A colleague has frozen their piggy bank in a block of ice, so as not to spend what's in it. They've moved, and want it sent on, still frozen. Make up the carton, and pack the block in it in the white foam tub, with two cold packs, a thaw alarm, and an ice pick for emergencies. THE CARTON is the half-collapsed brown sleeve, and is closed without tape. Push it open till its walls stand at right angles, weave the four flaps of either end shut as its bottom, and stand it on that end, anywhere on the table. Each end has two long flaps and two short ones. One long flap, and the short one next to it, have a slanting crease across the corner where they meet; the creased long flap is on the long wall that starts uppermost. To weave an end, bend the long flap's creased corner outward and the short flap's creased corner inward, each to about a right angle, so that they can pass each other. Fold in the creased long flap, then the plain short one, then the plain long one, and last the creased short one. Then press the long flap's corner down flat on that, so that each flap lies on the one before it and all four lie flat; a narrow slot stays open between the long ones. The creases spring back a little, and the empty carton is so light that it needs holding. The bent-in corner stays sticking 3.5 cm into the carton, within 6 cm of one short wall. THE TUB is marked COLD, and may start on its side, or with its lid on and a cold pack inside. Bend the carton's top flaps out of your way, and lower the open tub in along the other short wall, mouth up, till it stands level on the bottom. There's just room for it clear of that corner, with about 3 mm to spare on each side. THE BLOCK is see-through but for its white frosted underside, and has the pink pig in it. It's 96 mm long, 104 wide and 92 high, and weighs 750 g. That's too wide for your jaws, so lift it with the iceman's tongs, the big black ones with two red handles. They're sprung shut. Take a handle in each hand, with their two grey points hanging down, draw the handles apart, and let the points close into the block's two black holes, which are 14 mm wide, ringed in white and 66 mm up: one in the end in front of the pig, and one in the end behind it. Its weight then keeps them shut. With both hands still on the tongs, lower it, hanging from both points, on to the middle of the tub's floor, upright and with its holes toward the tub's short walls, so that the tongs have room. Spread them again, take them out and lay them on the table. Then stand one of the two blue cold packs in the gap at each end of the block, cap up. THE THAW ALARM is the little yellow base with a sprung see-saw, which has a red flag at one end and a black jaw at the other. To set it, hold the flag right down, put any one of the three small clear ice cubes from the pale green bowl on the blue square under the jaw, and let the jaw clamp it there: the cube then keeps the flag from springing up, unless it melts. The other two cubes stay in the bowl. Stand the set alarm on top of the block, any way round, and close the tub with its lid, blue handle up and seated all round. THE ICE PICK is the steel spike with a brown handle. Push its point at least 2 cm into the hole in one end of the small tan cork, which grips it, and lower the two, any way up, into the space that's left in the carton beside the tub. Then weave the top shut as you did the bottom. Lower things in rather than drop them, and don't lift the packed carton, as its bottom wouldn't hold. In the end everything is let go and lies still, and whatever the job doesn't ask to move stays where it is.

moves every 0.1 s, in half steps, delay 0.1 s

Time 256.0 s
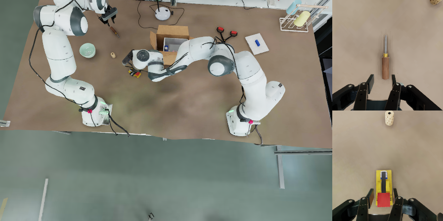C575 R448792403470592523557498582046e577691365 L396783502500600499423499436042e387661397

R473534514
R473534514
R475532513
R477526512
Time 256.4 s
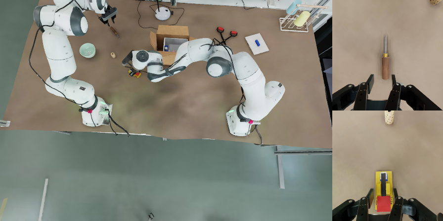C575 R447795404470592523557498582046e576694365 L396783502500600499423499436042e387661397

R478522509
R479518508
R481518507
R484518508
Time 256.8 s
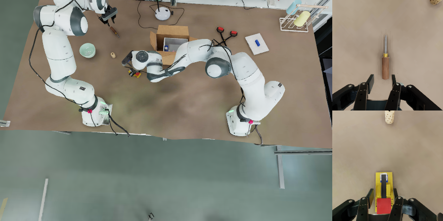C575 R446795404470592523557498582046e575695365 L396783502500600499423499436042e387661397

R484518508
R484518508
R484518508
R484518508
R484518508
R484516508
R486508507
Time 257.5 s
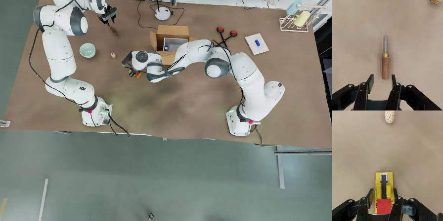C575 R446797404470593523557498582046e574697365 L396783502500600499423499436042e387661397

R488500506
R491494505
R494490501
R497490499
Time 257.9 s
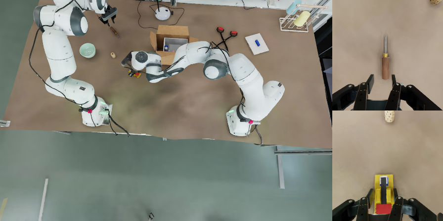C575 R444799405469592523558499582046e574700365 L396783502500600499423499436042e387661397

R499490498
R501490497
R501492497
R501490497
R501490497
R501492497
R501492497
R501490497
R501490497
R501490497498500501460
R501492497498500501460
